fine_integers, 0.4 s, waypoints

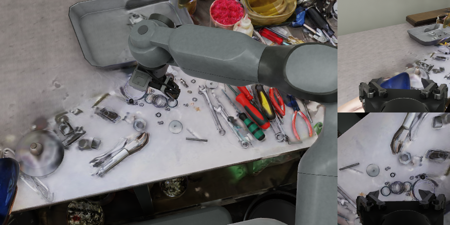R 537 -48 96, 3 -2 -100, 57 82 0, 89. L 303 456 253, 77 -30 -56, -38 -93 -2, 89. Camera 91 14 1166, 34 -7 -94, -22 -98 0
53680,-4810,9562,9246,29676,-174,8940,30302,45588,25258,25919,-5227,13772,8940

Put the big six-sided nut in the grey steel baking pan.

49458,2346,7121,6452,30776,107,8940,30302,45588,25258,25919,-5227,13772,8940
